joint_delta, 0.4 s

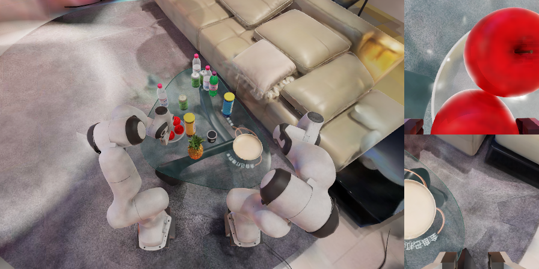R joints -9 -23 -31 -153 -16 132 48, 301 -504 263, 0 0 -100, -51 -86 0, 27. L joints 20 31 -23 -130 30 157 -62, 524 190 55, 2 -1 -100, 98 -20 2, 78. Camera -192 -14 1268, 51 -1 -86, -3 -100 0

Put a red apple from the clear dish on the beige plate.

R500500500500500500500499 L494514504510509503478494
